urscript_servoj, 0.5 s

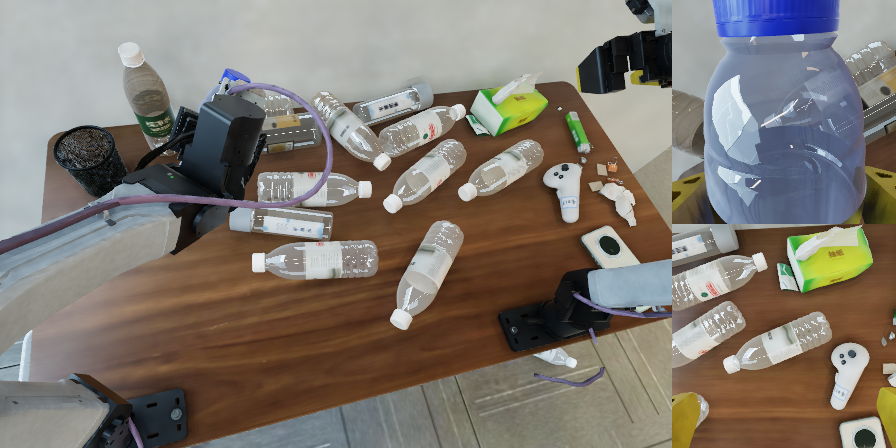R joints -12 77 97 -83 -6 -10, 274 -406 302, 47 1 -88, 0 -100 -1, 94. L joints -43 85 53 -2 -36 7, 364 155 181, 89 -3 -45, -25 -87 -43, 67. Camera -59 136 671, 42 -21 -88, -24 -96 12
servoj([-0.2042, 1.3376, 1.7016, -1.4528, -0.1072, -0.1808]) # right
rq_move(0) # right
servoj([-0.7571, 1.4797, 0.9248, -0.0366, -0.6287, 0.1228]) # left
rq_move(74) # left

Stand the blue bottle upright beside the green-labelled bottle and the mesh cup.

servoj([-0.6039, 1.5531, 0.5631, 0.8357, -0.7134, 0.0216]) # left
rq_move(182) # left
